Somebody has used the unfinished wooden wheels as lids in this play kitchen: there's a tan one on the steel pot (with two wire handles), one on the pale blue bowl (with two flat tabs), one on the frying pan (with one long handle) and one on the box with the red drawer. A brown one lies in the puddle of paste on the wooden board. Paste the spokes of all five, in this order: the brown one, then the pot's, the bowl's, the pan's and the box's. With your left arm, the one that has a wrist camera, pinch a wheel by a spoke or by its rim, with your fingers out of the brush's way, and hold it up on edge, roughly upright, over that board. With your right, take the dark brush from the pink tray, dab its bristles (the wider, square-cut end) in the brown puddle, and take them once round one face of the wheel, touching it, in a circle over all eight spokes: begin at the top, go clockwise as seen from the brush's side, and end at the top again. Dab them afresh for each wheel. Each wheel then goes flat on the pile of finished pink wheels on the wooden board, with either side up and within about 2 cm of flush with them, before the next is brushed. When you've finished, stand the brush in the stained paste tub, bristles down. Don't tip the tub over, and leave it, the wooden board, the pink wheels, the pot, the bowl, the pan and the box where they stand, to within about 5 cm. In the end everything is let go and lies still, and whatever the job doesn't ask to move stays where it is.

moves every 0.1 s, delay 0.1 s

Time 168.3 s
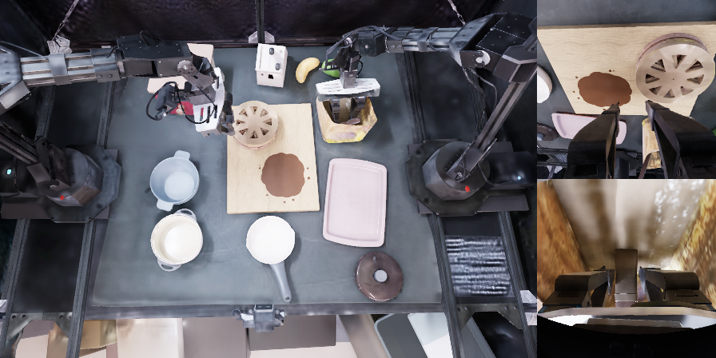C572 R549714357504591458400500491034 L478684342523597490499510599025

hold
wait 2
R500492504
R499484508
R498470516
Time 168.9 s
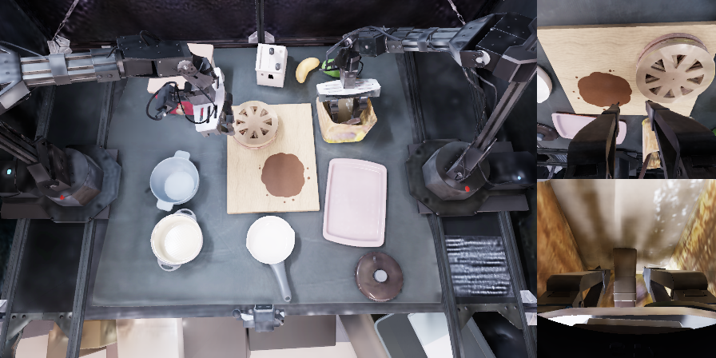C572 R549713357506590457401501490034 L478684342523597490499510599025

R497460522
R497451527
R497446529
R497446528
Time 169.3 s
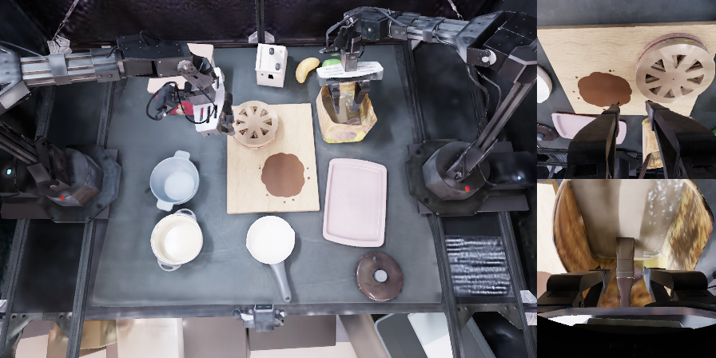C572 R548700363506590456401501489034 L478684342523597490499510599025

R498447527
R499464519
R500479511
R499489506
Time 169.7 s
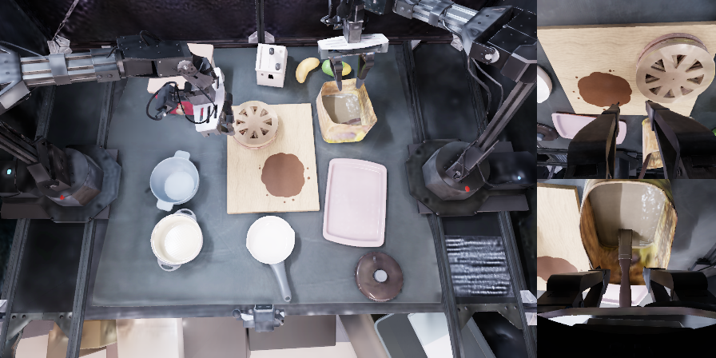C572 R548688369506590456401501489034 L478684342523597490499510599025

R499492505
R499492505
R499492505
R500494504
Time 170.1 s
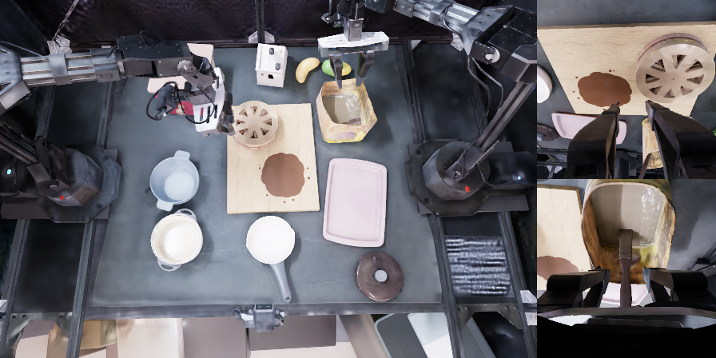C572 R548687370505590457401501489034 L478684342523597490499510599025

R500496502
hold
hold
hold
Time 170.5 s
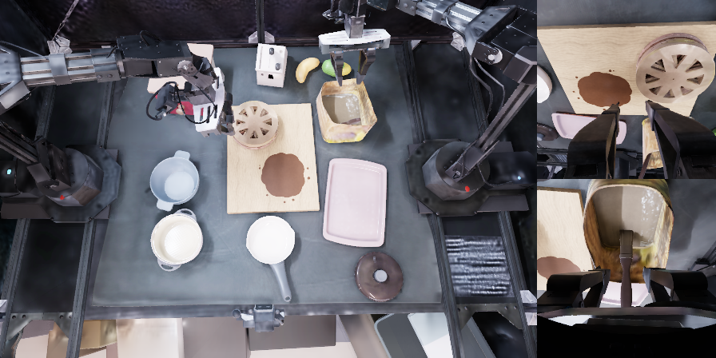C572 R548686370504591458401500490034 L478684342524597490499510599025

hold
hold
hold
hold
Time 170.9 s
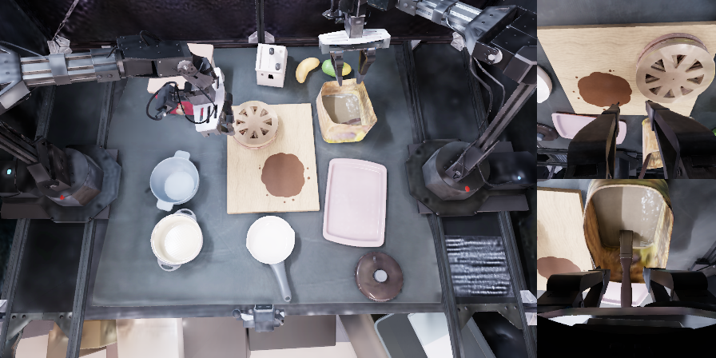C572 R548686370504591458401500490034 L478684342524597490499510599025

hold
hold
hold
hold
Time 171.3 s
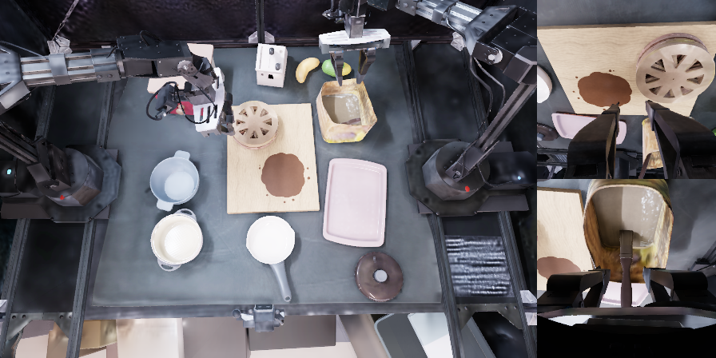C572 R548686370504591458401500490034 L478684342524597490499510599025

hold
hold
hold
hold
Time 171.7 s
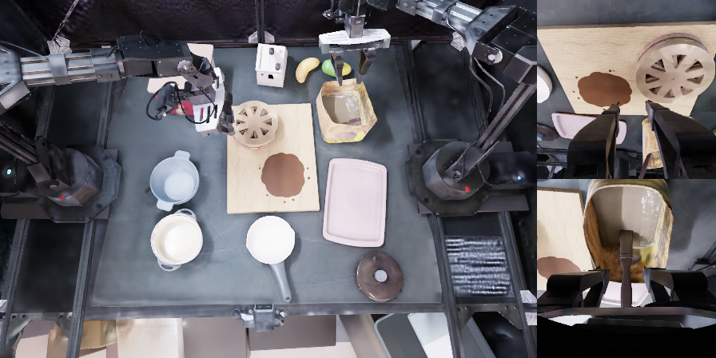C572 R548686370504591458401500490034 L478684342524597490499510599025

done
